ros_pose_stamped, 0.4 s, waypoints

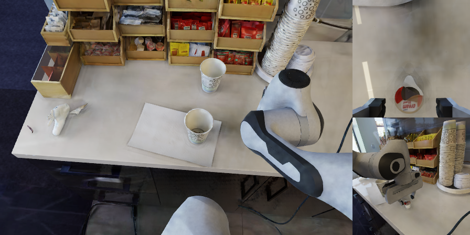R 390 -232 48, 0 -1 -100, 99 -17 0, 54. Camera -6 4 804, 49 5 -87, 9 -100 0
pose: {position: {x: 0.3899, y: -0.2319, z: 0.0481}, orientation: {x: 0.765, y: 0.644, z: -0.003, w: 0.005}}
gripper: {position: 0.0540}

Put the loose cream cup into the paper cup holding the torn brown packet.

pose: {position: {x: 0.3883, y: -0.2308, z: 0.0279}, orientation: {x: 0.756, y: 0.655, z: -0.002, w: 0.004}}
gripper: {position: 0.0545}
